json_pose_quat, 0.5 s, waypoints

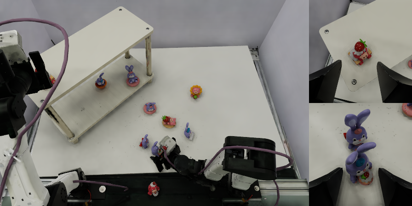R 146 -4 23, 64 70 -32, 74 -67 2, 63. L 239 358 434, 88 20 -43, 22 -97 0, 64. Camera -165 9 952, 51 0 -86, -1 -100 0
{"right": {"position": [0.146, -0.004, 0.023], "rotation": [0.229, -0.741, -0.335, -0.535], "gripper": 0.063}, "left": {"position": [0.239, 0.358, 0.434], "rotation": [0.059, -0.839, -0.096, -0.532], "gripper": 0.064}}

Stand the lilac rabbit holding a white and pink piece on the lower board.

{"right": {"position": [0.152, 0.010, 0.042], "rotation": [0.252, -0.724, -0.327, -0.553], "gripper": 0.059}, "left": {"position": [0.241, 0.359, 0.433], "rotation": [0.059, -0.842, -0.097, -0.528]}}
